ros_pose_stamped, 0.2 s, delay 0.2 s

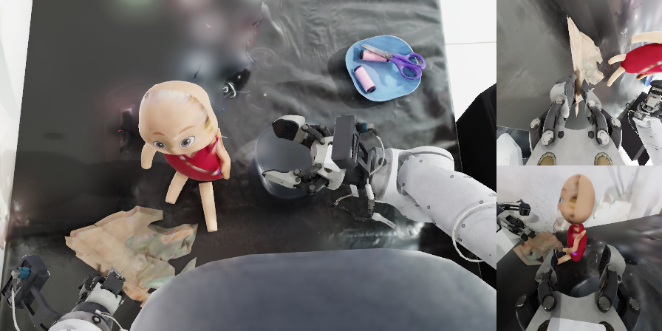R 472 -22 124, 22 97 11, 97 -21 -9, 79. L 289 219 77, 59 -3 -81, 65 -57 50, 9. Camera 150 20 986, 32 -1 -95, -2 -100 0
right_pose: {position: {x: 0.4716, y: -0.0221, z: 0.1235}, orientation: {x: -0.539, y: -0.395, z: -0.560, w: 0.490}}
right_gripper: {position: 0.0790}
left_pose: {position: {x: 0.2894, y: 0.2190, z: 0.0770}, orientation: {x: 0.844, y: 0.437, z: 0.269, w: 0.155}}
left_gripper: {position: 0.0089}

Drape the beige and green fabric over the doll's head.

right_pose: {position: {x: 0.4717, y: -0.0222, z: 0.1234}, orientation: {x: -0.539, y: -0.395, z: -0.560, w: 0.490}}
right_gripper: {position: 0.0796}
left_pose: {position: {x: 0.3108, y: 0.2302, z: 0.1022}, orientation: {x: 0.760, y: 0.508, z: 0.342, w: 0.218}}
left_gripper: {position: 0.0000}
